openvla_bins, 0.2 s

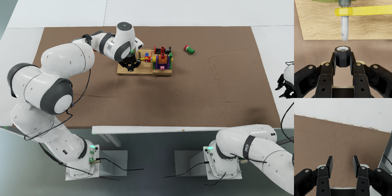R 728 -30 996, 3 42 91, 16 89 -42, 42. L -102 -182 1142, 0 43 90, 100 4 -2, 26. Camera 1049, -2 -42 -91

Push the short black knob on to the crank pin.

128 128 128 128 128 128 123 128 127 131 128 128 128 1
